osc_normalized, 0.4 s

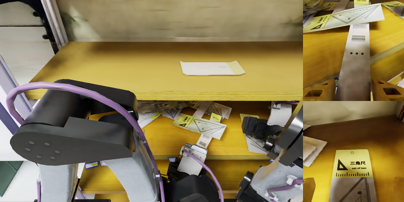R 263 -375 63, 89 -18 -43, -21 -98 -1, 84. L 134 -115 30, 83 -44 -35, -47 -88 -1, 36. Camera -155 6 526, 76 1 -65, 0 -100 -1

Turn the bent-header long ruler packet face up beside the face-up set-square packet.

[0.000, 0.000, 0.000, 0.000, 0.000, 0.000, -0.82, -0.011, -0.008, 0.008, -0.117, 0.096, -0.195, 0.46]
